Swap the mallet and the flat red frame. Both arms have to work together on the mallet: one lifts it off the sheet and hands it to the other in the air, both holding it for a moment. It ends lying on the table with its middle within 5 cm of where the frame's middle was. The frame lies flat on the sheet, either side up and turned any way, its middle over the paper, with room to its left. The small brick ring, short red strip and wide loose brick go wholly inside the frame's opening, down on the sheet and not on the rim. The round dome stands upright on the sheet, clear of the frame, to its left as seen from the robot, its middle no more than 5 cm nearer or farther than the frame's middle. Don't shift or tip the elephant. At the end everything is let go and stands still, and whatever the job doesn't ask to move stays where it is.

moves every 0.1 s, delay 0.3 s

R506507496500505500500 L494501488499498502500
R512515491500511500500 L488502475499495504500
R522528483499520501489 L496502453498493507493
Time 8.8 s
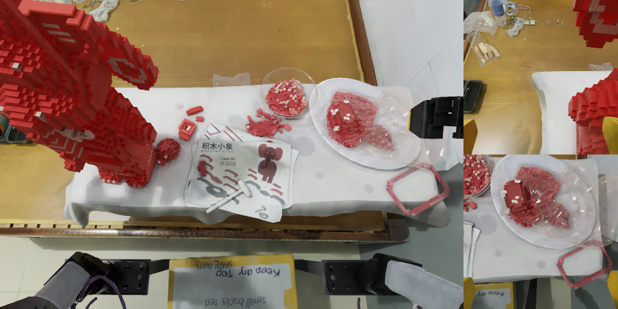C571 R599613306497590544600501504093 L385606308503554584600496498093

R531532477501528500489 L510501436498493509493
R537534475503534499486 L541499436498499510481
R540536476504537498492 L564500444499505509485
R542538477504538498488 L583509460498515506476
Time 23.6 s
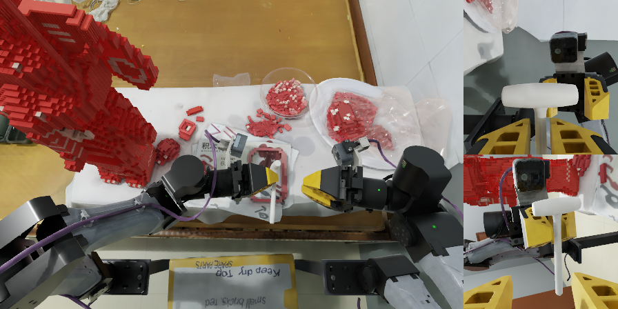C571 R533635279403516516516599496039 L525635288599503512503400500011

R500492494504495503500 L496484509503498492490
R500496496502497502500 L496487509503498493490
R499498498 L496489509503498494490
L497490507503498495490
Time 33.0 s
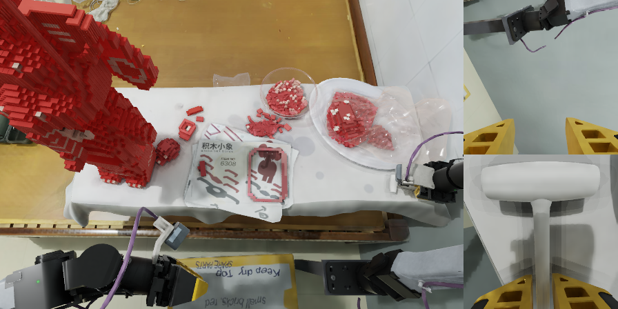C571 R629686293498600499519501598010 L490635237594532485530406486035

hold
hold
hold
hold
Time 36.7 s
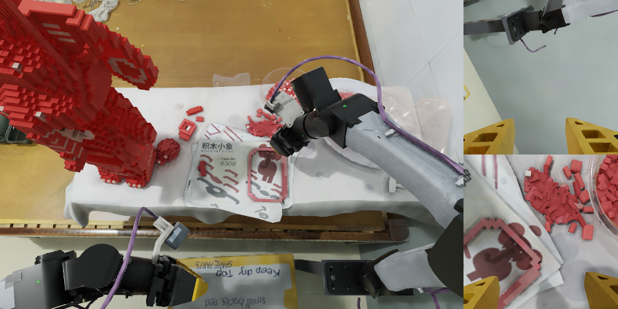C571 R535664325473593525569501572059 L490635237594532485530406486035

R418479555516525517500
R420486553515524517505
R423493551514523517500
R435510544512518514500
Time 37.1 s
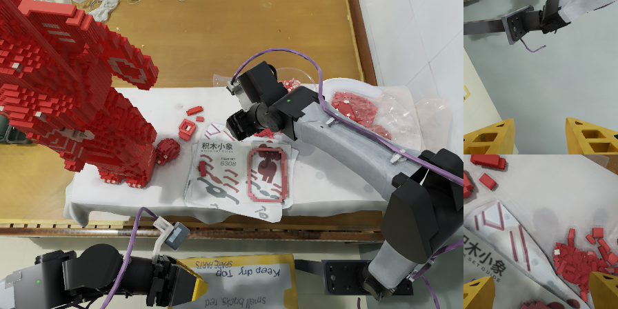C571 R510664336471588537581502558065 L490635237594532485530406486035

R446524539511514511500
R462524531509511509500
R470516527509508508500
R478497523510506509500
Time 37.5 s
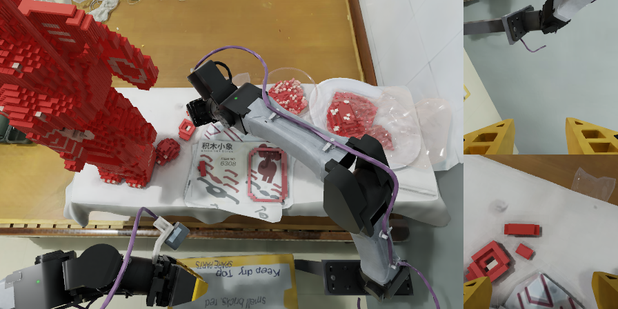C571 R488669346471583547589506546069 L490635237594532485530406486035

R481483521511505510500
R483477519511504510500
R484478518510504509500
R485478517510503509500
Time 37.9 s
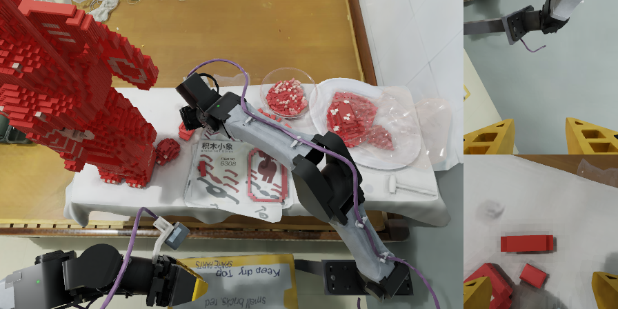C571 R483681348474584547591505541069 L490635237594532485530406486035

R485479517510503508500
R487484514509503507500
R489487511507502506500
R492492508505501505500
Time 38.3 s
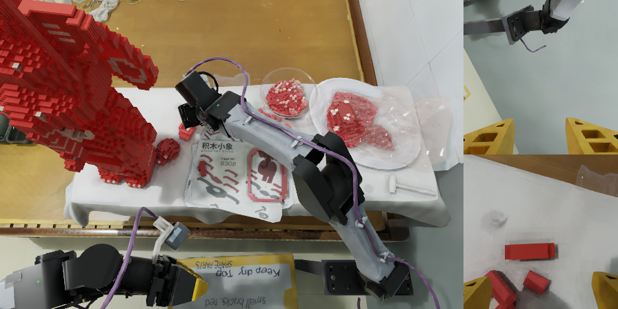C571 R482679350472582550591506540069 L490635237594532485530406486035

R496496505502500503500
R498499503
hold
R501502500
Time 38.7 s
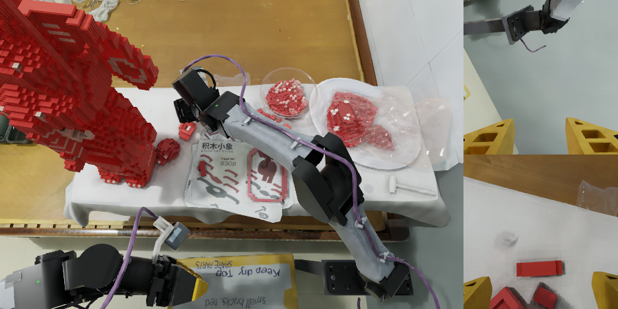C571 R479675353469577556592509539069 L490635237594532485530406486035

R502503500
R502503499
R501503499
R501503498
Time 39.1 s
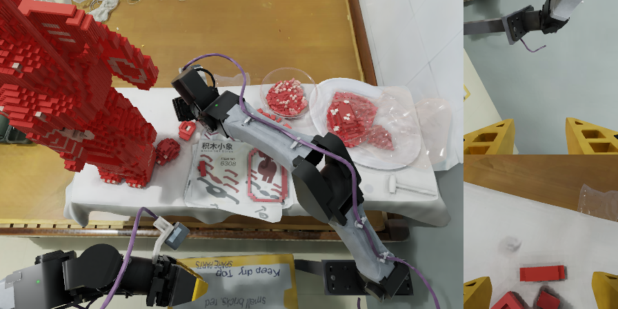C571 R478675353468576556592509539069 L490635237594532485530406486035

R501503499
R500502498
R500502498
R499511500499499497500
R499520501499498494500
R498528503499498494500
R499531503499498493500
R500523503500499494500
R499513504502499496500
R499505503502499497500
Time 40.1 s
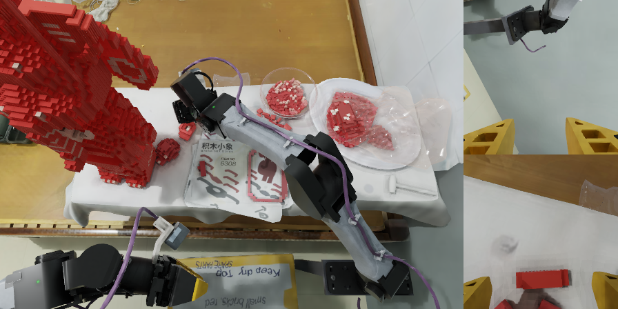C571 R478682354470578555592508539069 L490635237594532485530406486035

R498501504503499498500
R498499504503499498500
R499499503503499498500
R500498503503499498500
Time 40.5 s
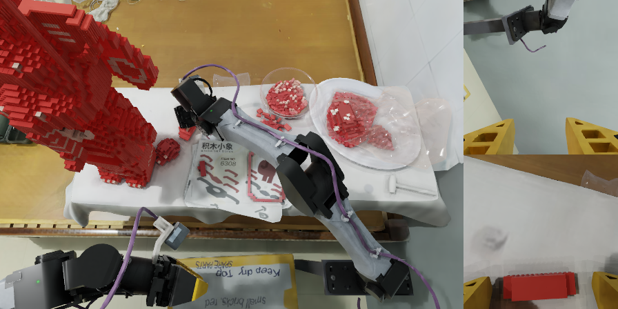C571 R477688354472580553592506539069 L490635237594532485530406486035

R500498502503499498500
R500498502503499498500
R500498502503499498500
R500499502502499498500
hold
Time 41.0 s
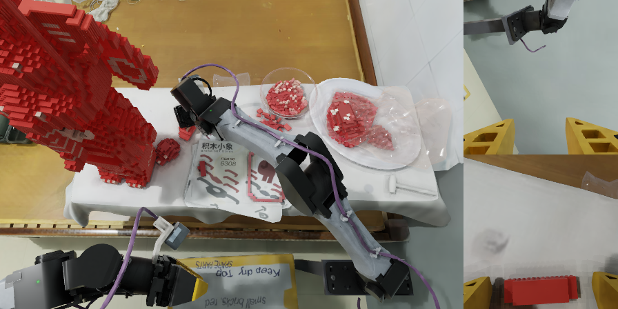C571 R477688355472579554592506539069 L490635237594532485530406486035

hold
hold
R499498500
R499498500
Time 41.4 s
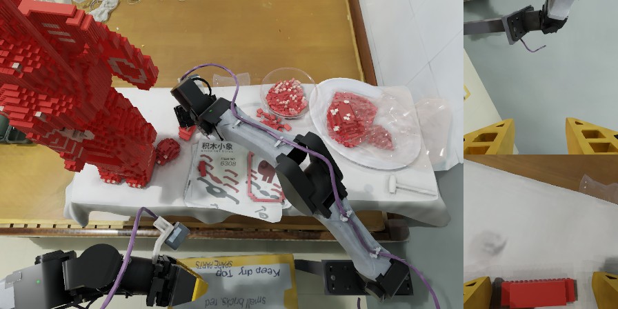C571 R477688355473579555591504540069 L490635237594532485530406486035

hold
hold
hold
hold
hold
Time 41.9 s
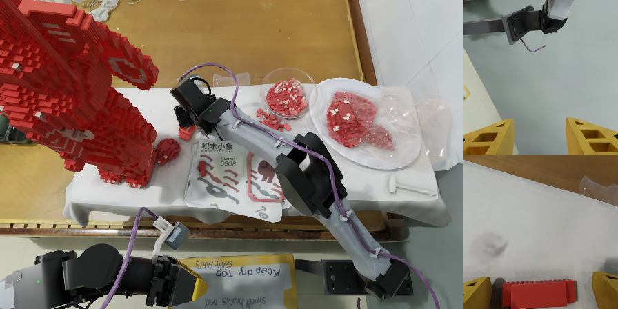C571 R477688355473579555591503540069 L490635237594532485530406486035

R500501499500500500460
R500501499500500500460
R500501499500500500460
R501501499500501500460
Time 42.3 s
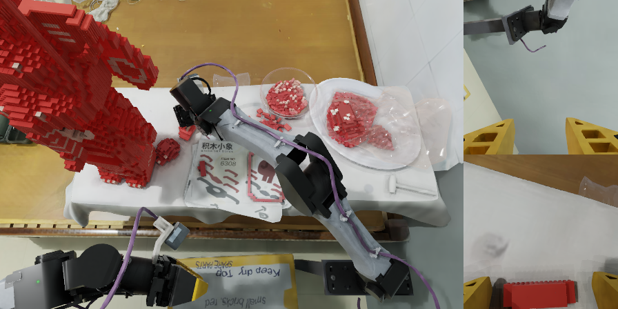C571 R477688356472579555591504540060 L490635237594532485530406486035

R501501499500501500460
R501501500500501500460
hold
hold
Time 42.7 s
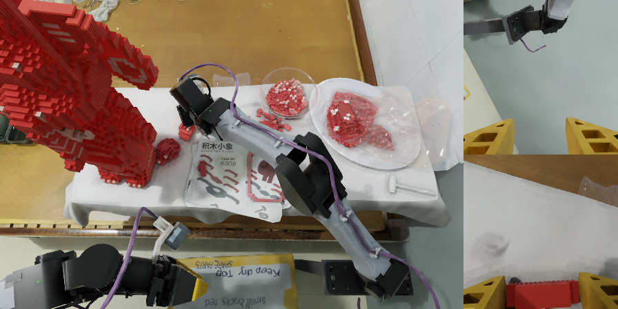C571 R477688355472579555591503541048 L490635237594532485530406486035

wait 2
R501491500
R501480499
R502456499499500500490
R504433498499499500490
R515424487500491501490
R529429473500482500490
R541447455499471499490
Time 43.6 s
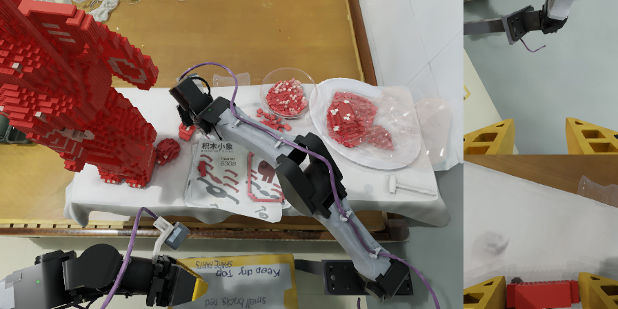C571 R477685355473579555591503540048 L490635237594532485530406486035

R541457454502464503490
R539469453503459505490
R535475450504455506490
R531475447505452507490
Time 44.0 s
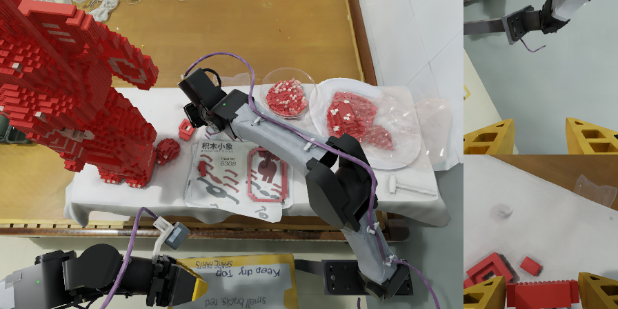C571 R487672346470582548585500553048 L490635237594532485530406486035

R530473444505451508490
R531473442505450509490
R534476440504450509490
R532491441502455508490
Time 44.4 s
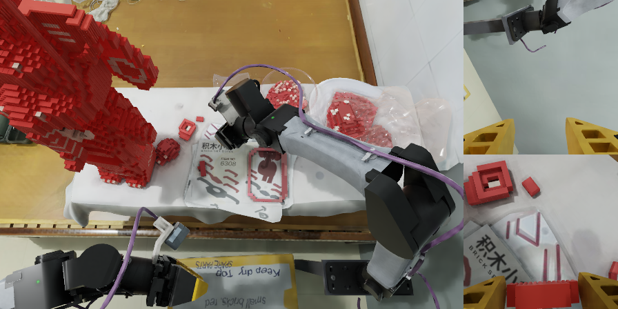C571 R502672331456584531560502580048 L490635237594532485530406486035

R531506440500460506490
R522522449498471505490
R515530459497480505490
R505522474499487506490
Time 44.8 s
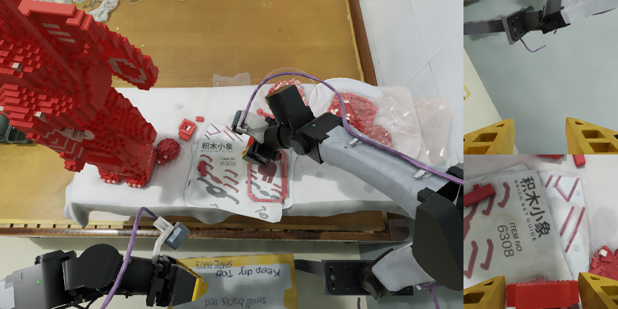C571 R512669318444582514525500597048 L490635237594532485530406486035

R498514488501492508490
R495509496501494508490
R496509495499495507490
R497504494498496507490
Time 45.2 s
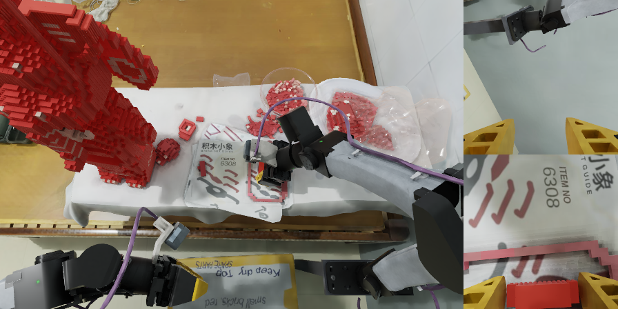C571 R518681307444583502508502600048 L490635237594532485530406486035

R498500493497497506490
R498497492497497506490
R499497491496497505490
R499497490496497505490
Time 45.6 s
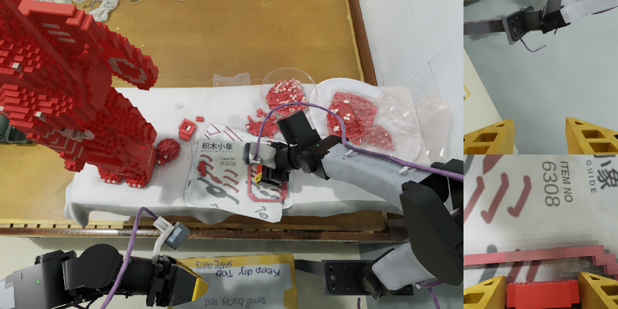C571 R517684308443582504506499600048 L490635237594532485530406486035

R499498490495497505490
R499497491496497504490
R499497493497497504490
R499498494498498502490
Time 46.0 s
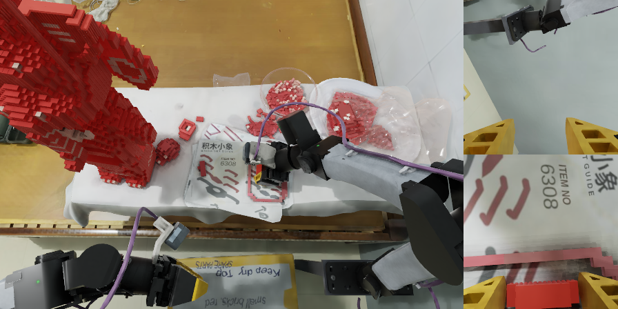C571 R517684308442581504506500600048 L490635237594532485530406486035

R500499495
R500499498
R501499498
hold
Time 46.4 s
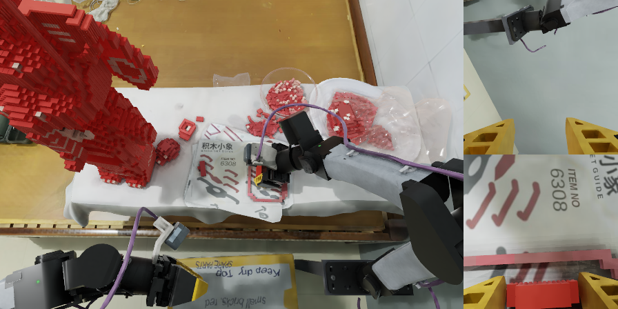C571 R516684306439579500503502600048 L490635237594532485530406486035

hold
hold
hold
hold
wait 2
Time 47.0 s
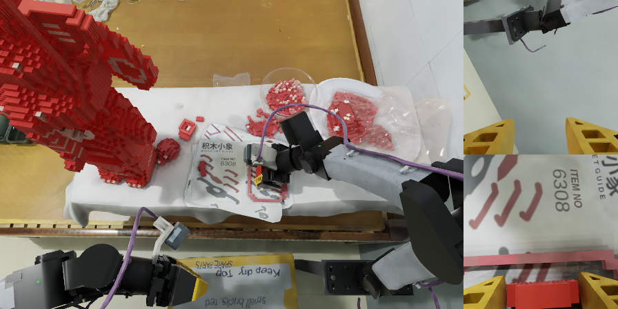C571 R516684306439579500503503600048 L490635237594532485530406486035

R500498501
R500498501
R500498501501500500514
R500498501501500500510
R500499501500500500509
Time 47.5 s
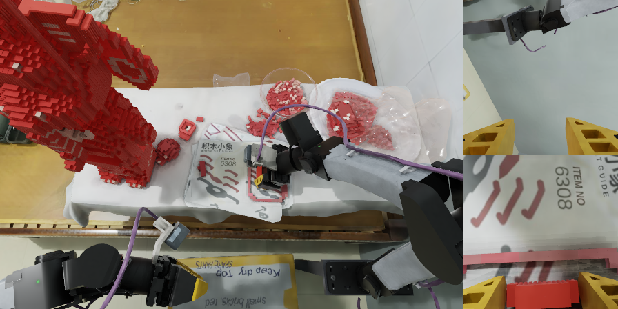C571 R517684305439579499503503600048 L490635237594532485530406486035

hold
hold
hold
R499492502
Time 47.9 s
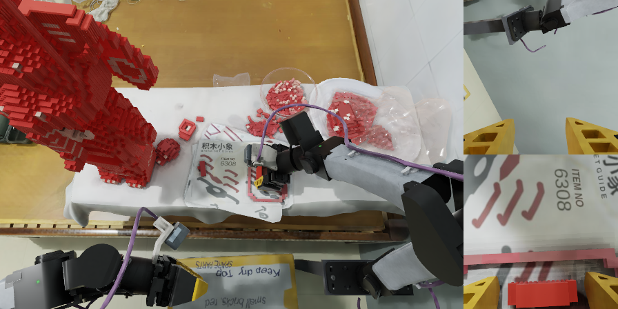C571 R517683305439579499503503600058 L490635237594532485530406486035

R499485502
R496466505
R491448509
R473450530504501502492
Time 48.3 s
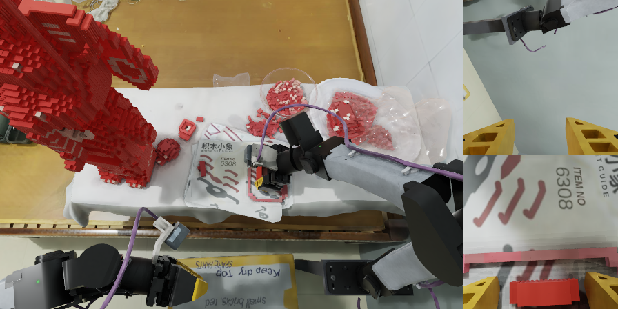C571 R517683305439579499503504600058 L490635237594532485530406486035

R459462546503502502492
R450485555500503500489
R448506557496505498493
R451516557495506497490
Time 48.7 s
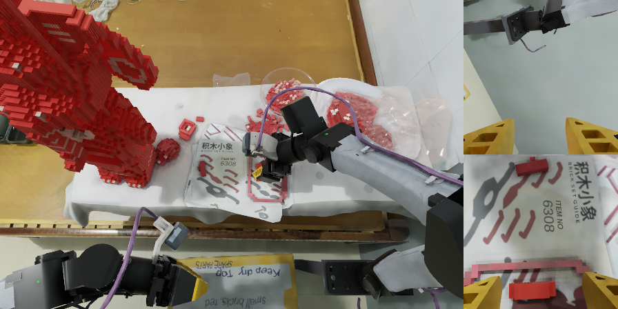C571 R513669311437578502503500600053 L490635237594532485530406486035

R450515558496507497493
R453520556498507498493
R456529551498506498500
R469536535496505497500
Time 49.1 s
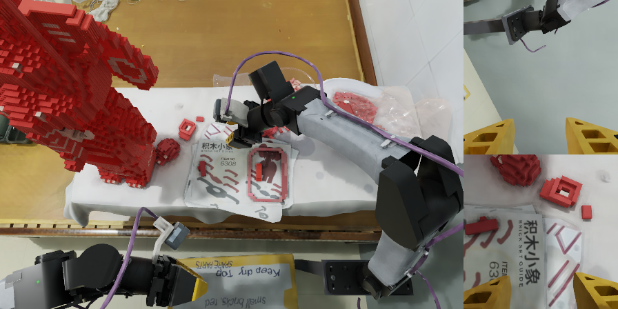C571 R495666330435576504503498600039 L490635237594532485530406486035

R478538525495504496500
R489529511495504496500
R493518506497503497500
R495513503498503498500
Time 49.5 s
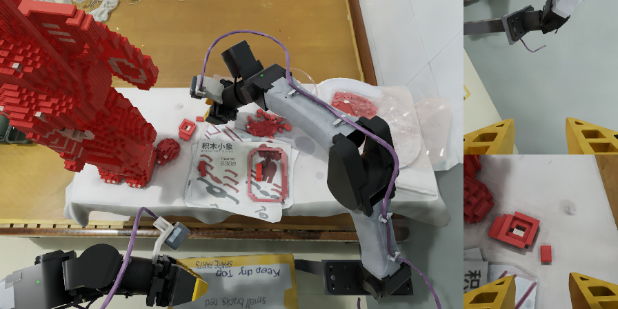C571 R482670346435576506506497600035 L490635237594532485530406486035

R495511504499503498500
R494511504499503498500
R494511504499503499500
R495511503
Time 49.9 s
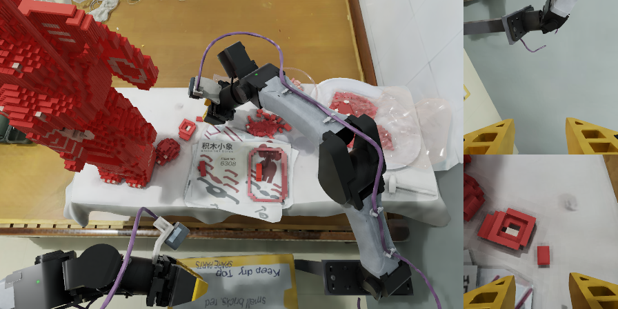C571 R482674347436577505507499600035 L490635237594532485530406486035

R498511502
R499506503
R499500504
R498496503
